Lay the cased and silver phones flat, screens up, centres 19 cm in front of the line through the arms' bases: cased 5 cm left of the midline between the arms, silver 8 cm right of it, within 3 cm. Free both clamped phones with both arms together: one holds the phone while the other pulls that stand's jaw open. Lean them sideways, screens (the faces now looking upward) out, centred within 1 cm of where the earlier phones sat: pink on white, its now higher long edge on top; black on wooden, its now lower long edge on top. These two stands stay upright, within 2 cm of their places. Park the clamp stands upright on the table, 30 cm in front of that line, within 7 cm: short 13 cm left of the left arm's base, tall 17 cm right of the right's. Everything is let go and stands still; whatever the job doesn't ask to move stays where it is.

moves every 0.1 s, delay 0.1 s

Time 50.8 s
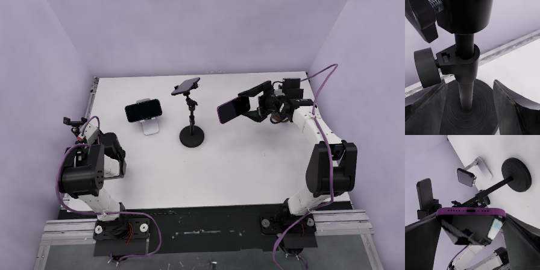C559 R535689399433551554523583450072 L377719373412511546545496589055

L501515497492501499500
L501512497493501499500
L501509498495501499500
L501506499497501499500
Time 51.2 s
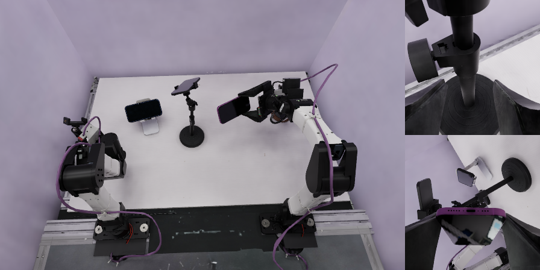C559 R535689399433551554523583450072 L377722372412514545545500589055

L508500497
L514495494501501500500
L526492487
L534488481504500500500
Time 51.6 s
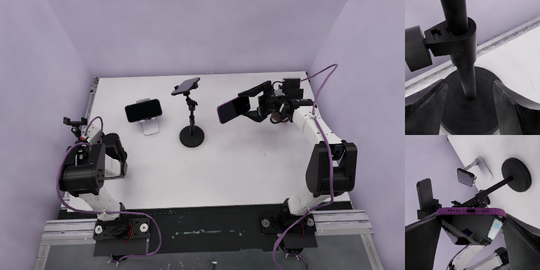C559 R535689399433551554523583450072 L380724371413517546547504588055

L531488485499503501500
L525491492494507502500
L517496500488511504500
L515499505485515505500
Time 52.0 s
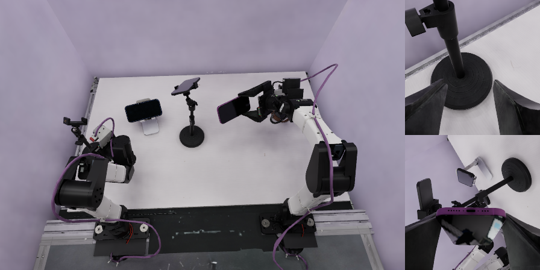C559 R535689399433551554523583450072 L390720370416516552554504584055

L516500511483520506531
L518497516483523507531
L519495520484524508523
L520493522484525508500
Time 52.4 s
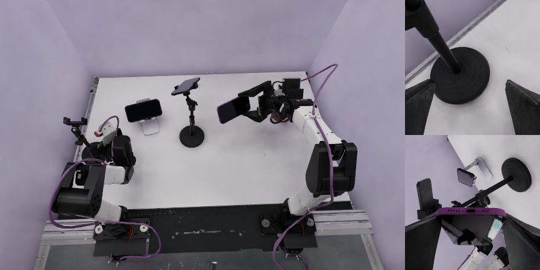C559 R535689399433551554523583450072 L394722371424523561565520573086

L519490525486525509500
L519487527487526509500
L518486527488526509500
L517487527488526509500
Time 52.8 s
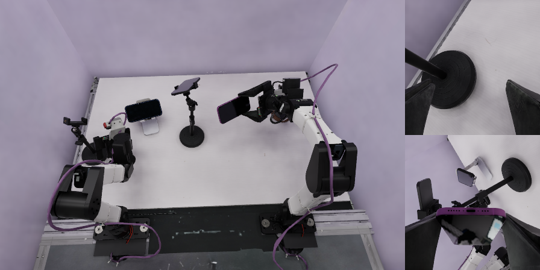C559 R535689399433551554523583450072 L398723376436529572577533555086

L514486527488526509500
L513486527489526509500
L514486527489526510500
L515486526490527510500
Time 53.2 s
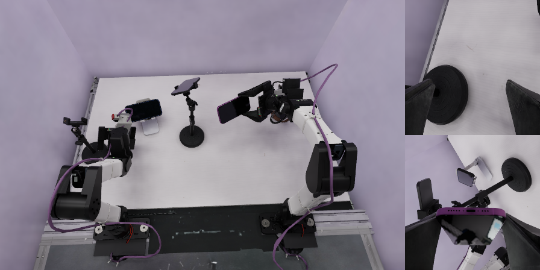C559 R535689399433551554523583450072 L402723382452538579584545530086

L515488525490527510500
L515490524490527510500
L515493523489527509500
L517494523489527509500
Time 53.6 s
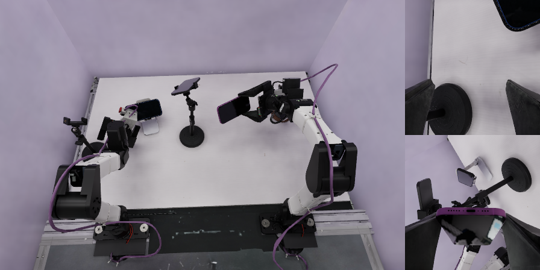C559 R535689399433551554523583450072 L405721387467544583584554504086

L516494522490528509500
L516494520490528509500
L513495519490528509500
L512494519490528509500
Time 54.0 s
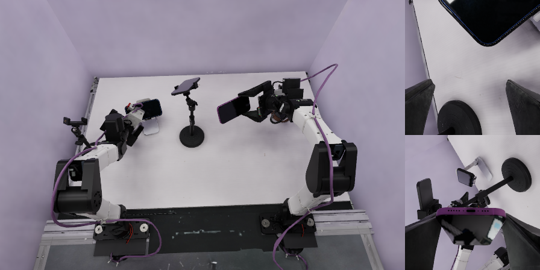C559 R535689399433551554523583450072 L409722393486555582577558474086

L509493518491528509500
L507492517491529509500
L503492515491529509500
L501491514491530508500
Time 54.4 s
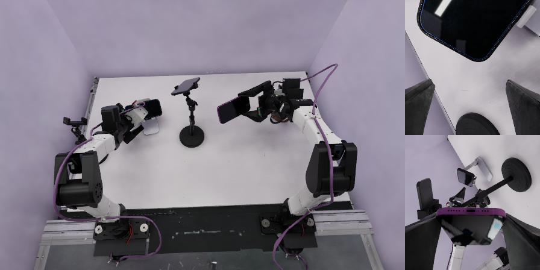C559 R535689399433551554523583450072 L411721397498563578566559453086

L500491512492529507500
L500491510493528506500
L502492506495524504500
L504492505496523503500
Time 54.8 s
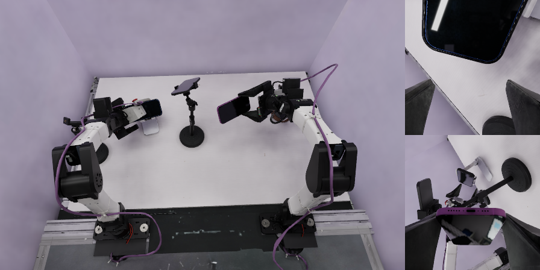C559 R535689399433551554523583450072 L408720401512572569546557432086

L504491506497523502500
L505491508498521501500
L507491509500519500500
L508493506500514499500
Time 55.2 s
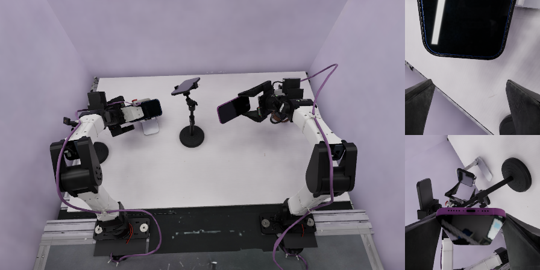C559 R535689399433551554523583450072 L408719403521576562532554422086

L508493504501510498500
L505492504502506498500
L504492504503505498500
L503491506503504498500
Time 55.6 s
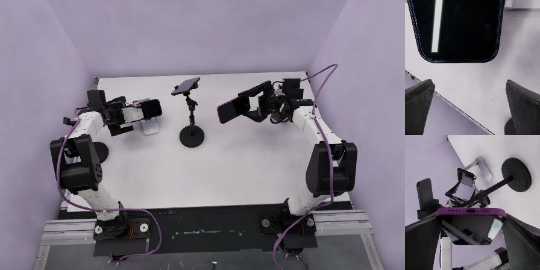C559 R535689399433551554523583450072 L409719402525577558526553419086

L503491506504503498500
L502492506503502498500
L501494504502502499500
L501495503
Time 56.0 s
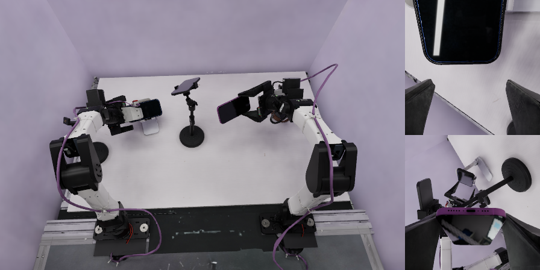C559 R535689399433551554523583450072 L410718403528576559525553419086

L500497502
hold
L500502499
L500502499
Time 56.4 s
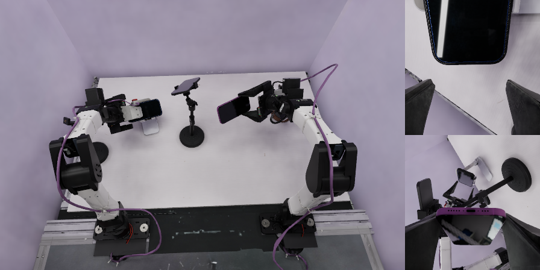C559 R535689399433551554523583450072 L410717404529575560524555420086

L500502499
L500502499
L499502499
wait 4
L506500502501499500500
L513499504
L519499507501498499500
L521499508502497499500
L517498508502497499500
L513499508502497500500
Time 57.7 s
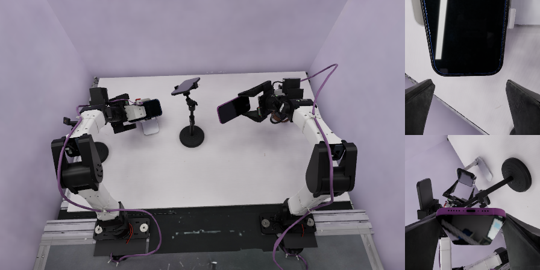C559 R535689399433551554523583450072 L413717405530575559524554419086

L510500507502496500500
L508500507502497500500
L509500507502497500500
L508501507501497501500
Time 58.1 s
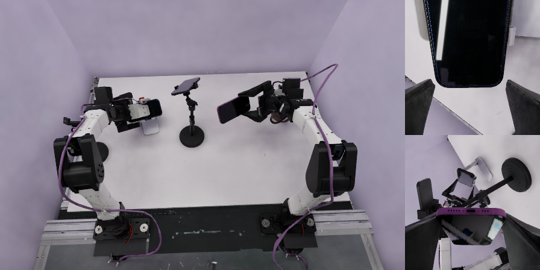C559 R535689399433551554523583450072 L417717406530574560525554420086

L508501506501497501500
L509500507502497501500
L510498508502497501500
L508497508503497500500
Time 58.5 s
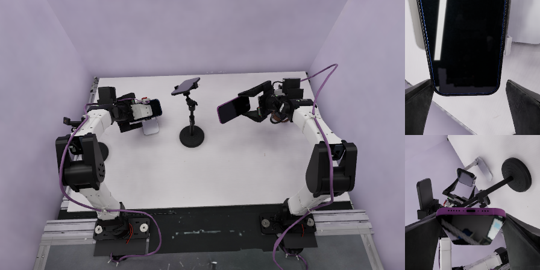C559 R535689399433551554523583450072 L419718407530575559525554419086

L507497508502498500500
L504496508503498500500
L503496507503498501500
L503495507503498501500
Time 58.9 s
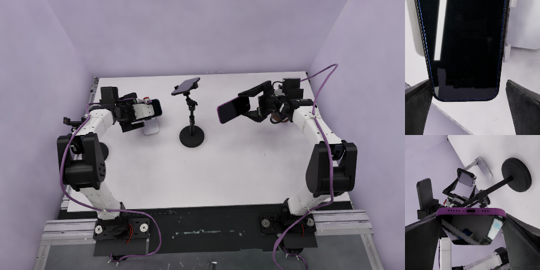C559 R535689399433551554523583450072 L421718407530575559525553419086

L503495507503498501500
L503495507503498501500
L503495507503498500500
L502495506503498500500
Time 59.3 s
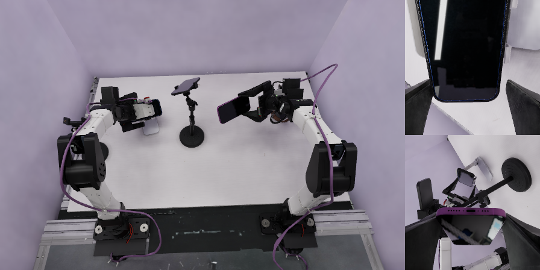C559 R535689399433551554523583450072 L421718407529575559525554420086

L500496505
L499497503
L500498501
hold
